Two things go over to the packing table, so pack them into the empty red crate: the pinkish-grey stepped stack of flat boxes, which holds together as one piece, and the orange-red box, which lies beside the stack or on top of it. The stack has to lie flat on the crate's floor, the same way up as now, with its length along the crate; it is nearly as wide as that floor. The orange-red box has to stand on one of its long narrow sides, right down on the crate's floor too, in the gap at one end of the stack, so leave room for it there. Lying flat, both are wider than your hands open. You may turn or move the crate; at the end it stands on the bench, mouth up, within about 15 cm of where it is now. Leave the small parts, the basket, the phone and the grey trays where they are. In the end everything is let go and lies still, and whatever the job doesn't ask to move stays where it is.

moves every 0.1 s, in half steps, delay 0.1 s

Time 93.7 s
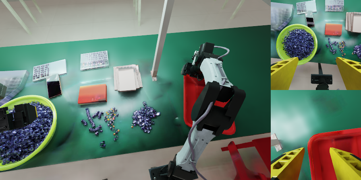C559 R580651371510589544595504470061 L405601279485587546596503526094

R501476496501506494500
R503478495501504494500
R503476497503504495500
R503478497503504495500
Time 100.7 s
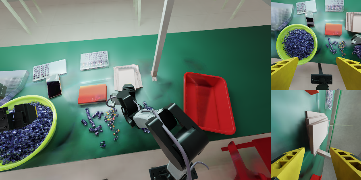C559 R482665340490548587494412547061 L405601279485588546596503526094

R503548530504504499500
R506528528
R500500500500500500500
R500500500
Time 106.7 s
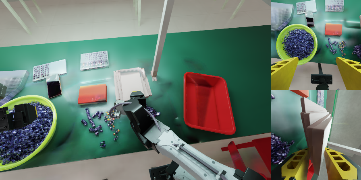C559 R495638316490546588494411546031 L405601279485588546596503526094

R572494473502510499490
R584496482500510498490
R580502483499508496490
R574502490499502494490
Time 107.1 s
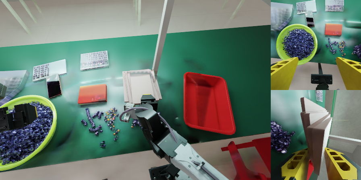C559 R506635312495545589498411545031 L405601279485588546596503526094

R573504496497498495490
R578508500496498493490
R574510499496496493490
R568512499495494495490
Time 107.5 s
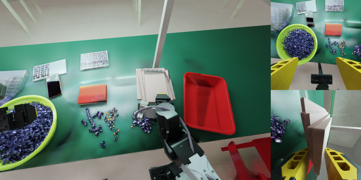C559 R522633313502543590502410543031 L405601279485588546596503526094

R566512499495492495490
R564512498495490495490
R562512498495488497490
R560512499495486497490
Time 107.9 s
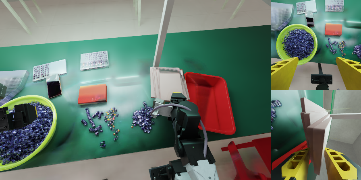C559 R538632313509544590505410543031 L405601279485588546596503526094

R527510500496484499490
R524506501496482499490
R536504504498484500490
R560498506500490500490
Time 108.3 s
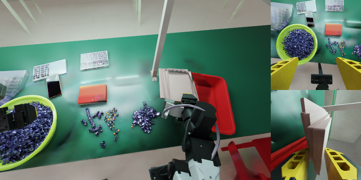C559 R549634312510546588505411545031 L405601279485588546596503526094

R536490506502488499490
R531480509505486497490
R542472512509486498490
R563470512509490498490
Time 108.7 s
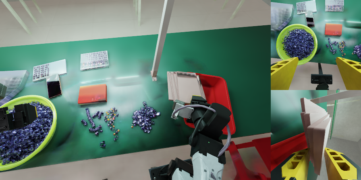C559 R560636312513548587508412548031 L405601279485588546596503526094

R540474511507490497490
R537474510507488497490
R549474511509488498490
R563474510509492498490
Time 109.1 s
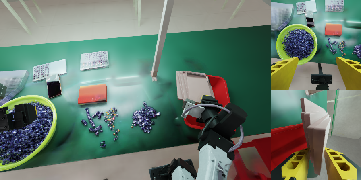C559 R571636312516548586510412547031 L405601279485588546596503526094

R545476510509490498490
R530476511507486497490
R526476512509486498490
R528476513509488498490
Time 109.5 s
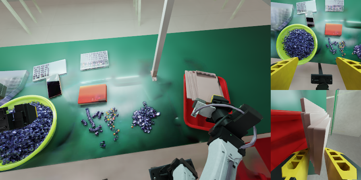C559 R581635312519548586512412546031 L405601279485588546596503526094

R524478512507488497490
R516480510507488497490
R512478509507488497490
R510480510509488498490
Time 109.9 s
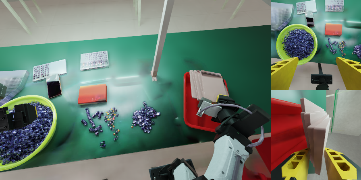C559 R586635312521548585512412546031 L405601279485588546596503526094

R512480511509488498490
R510482510506490499490
R510482509506490499490
R506480510506488499490
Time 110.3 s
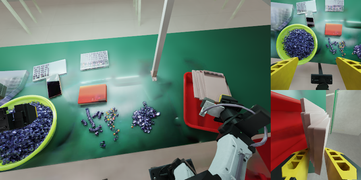C559 R589634312521547586512412546031 L405601279485588546596503526094

R500482508506488499490
R496482509506488499490
R491484510506488499490
R491484510506488499490
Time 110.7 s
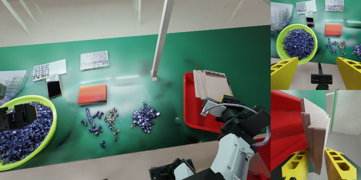C559 R590634312522547585512412545031 L405601279485588546596503526094

R494484509506488499490
R494486509506488499490
R495490505504492501490
R493496504502494500490
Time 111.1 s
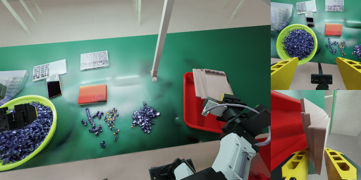C559 R590633313519545587510411544030 L405601279485588546596503526094

R498498501
hold
hold
hold
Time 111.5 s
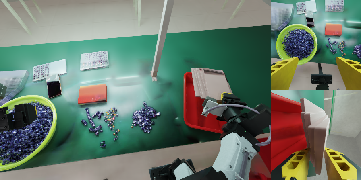C559 R589632313517544588509410543030 L405601279485588546596503526094

hold
R502532499
R504562499496502501490
R501594496491502504490
R493626488485502511490
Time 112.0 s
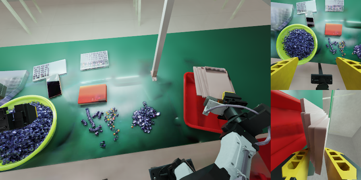C559 R591633315519541589506409541030 L405601279485588546596503526094

R491630488483502510490
R493618486486504509490
R493612486486504507490
R493614488486504507490
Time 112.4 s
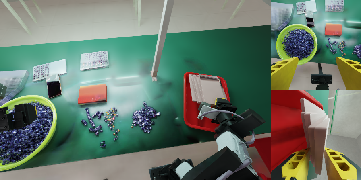C559 R592648315517545587508411545030 L405601279485588546596503526094

R488606489484504507490
R486596489484504509490
R487590487475508513508
R485588486465510517500
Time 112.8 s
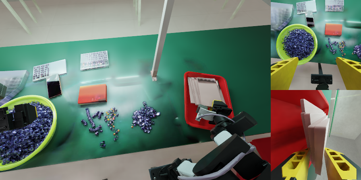C559 R593656316516544588504410544030 L405601279485588546596503526094

R486586489459512519515
R489582493455510516514
R493568496459508509516
R503538503465506500509
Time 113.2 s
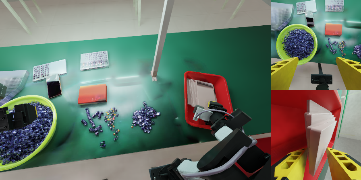C559 R591665316512560579514420559047 L405601279485588546596503526094

R504534501469504499510
R501540496469504499506
R498536481473506500506
R494536466473506500500
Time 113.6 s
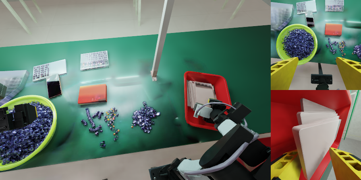C559 R592666317511569571515428568059 L405601279485588546596503526094

R491508449476510505500
R491476440480512508500
R498428446489512502500
R504404454492512498500
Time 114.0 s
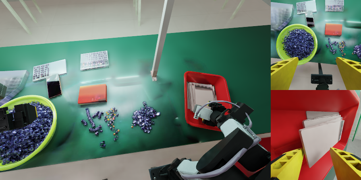C559 R589665311508577563522437574061 L405601279485588546596503526094

R501392461494510499500
R498394465492508500500
R498438473494506501500
R498480481494504499500
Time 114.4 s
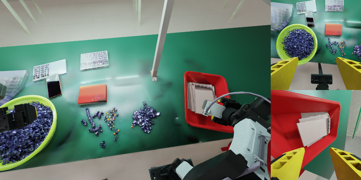C559 R590644307511577563525437573061 L405601279485588546596503526094

R492520482491504502500
R490530481488502506500
R490528481489502504500
R490528481489502504500
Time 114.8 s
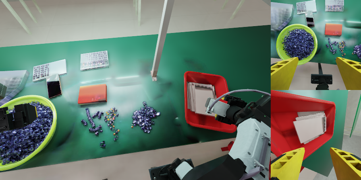C559 R591640307512576564524435572061 L405601279485588546596503526094

R491526484491502504500
R493524486491504502500
R494522488493504503500
R496514491
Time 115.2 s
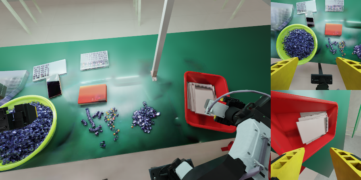C559 R590642306511578562525438574061 L405601279485588546596503526094

R497506495
hold
hold
hold
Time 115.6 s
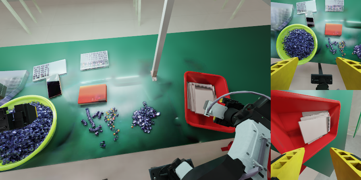C559 R590643305512579560526439575061 L405601279485588546596503526094

hold
R471498510500504508505 L501514515500512502490
R441496517501506515505 L502528529501524502490
R434494520502508517500 L505536532500530502495
R431492521504512519500 L510544535498538500488
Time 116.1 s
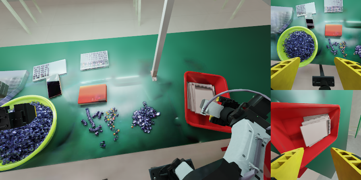C559 R584643306509579560529440575066 L405602281485587548598504522085

R427496522501516523500 L511546542498542500488
R434498520501514523500 L512544538498540500494
R434498520501516523508 L512546538498540500489
R430498519501518523508 L511544540500542500489
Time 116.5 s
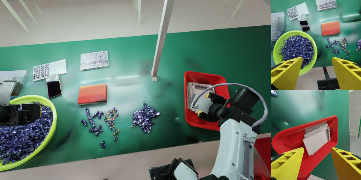C559 R572641310504579561537442573068 L405608287493587549600506504071

R434498520501516523500 L510542535500538498495
R434496520501518523500 L510546537500540498488
R431496521501520523500 L509546539500542500488
R436496520501518521500 L510542535500540500495
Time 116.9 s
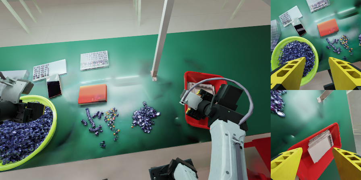C559 R560640313499579561546446571073 L405614292500587550599508486054

R437494523503520521508 L512546536500540498489
R433494526501520523508 L514546538502542499489
R437494523501518521500 L512542536502540499494
R439492525501520521500 L514546536500542498488
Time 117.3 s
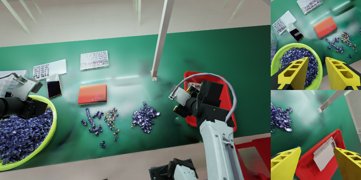C559 R547639317494579561555452568080 L404620298508587549594509468041

R434492526503520523500 L513544540502544499489
R439492525503518521500 L512538538504540499495
R438494527501520521508 L511530542506540499489
R432498527501520523508 L510524545508542500489
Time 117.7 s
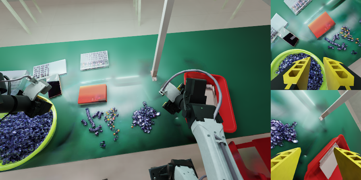C559 R535637320489577563564456564082 L404629302516589544587508452028

R438500529499518520500 L510520547510540500495
R439504531499520522500 L512522546510540500492
R434506536501520523500 L514522548510542500492
R439504535501518521500 L516518547510538500500
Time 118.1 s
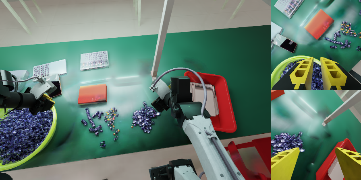C559 R524637324485575564571463560088 L403635307523589540578509438015

R437510535499518520505 L518522545511538498500
R433512540501520521505 L519524543509538498500
R437510541502518519500 L517522543509536498500
R437514541501518521500 L518526539507536497494
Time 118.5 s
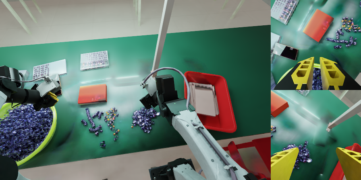C559 R512639328480573566578471556092 L402640312528589537566511426013

R436516547501518521500 L518526539507536497494
R434516544502516519500 L518524537507534497500
R433518548504516519500 L518526537507532497496
R432512554505518522500 L519528535507532496500
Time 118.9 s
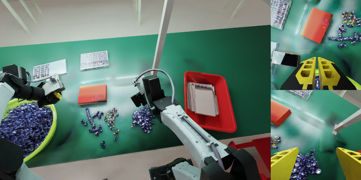C559 R502644333477571566583479551092 L402646317532589533554511417002

R432514554505516522500 L519528535507530496500
R432520554503516521500 L519530533507530496500
R430524556505516522500 L519530533505528495500
R428526555505516522500 L519530533505528495500
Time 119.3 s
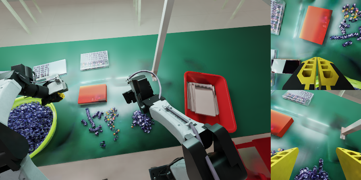C559 R492649340474568569588488545092 L402652322535589529543512411000

R428528555504516519500 L519530535505528495500
R430530556504514519500 L519532533505528495500
R432526554506514520500 L517530533507526496500
R451516542505512515500 L517522524505522495500
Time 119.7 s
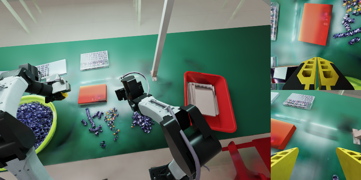C559 R481655347472565571592496540092 L401657326538589525532513406000

R457512537503510513500 L518516521505518495500
R458506538506510512500 L518514521505516495500
R457508537506508512500 L518514521503516495500
R462510532504506509500 L518516519503514495500
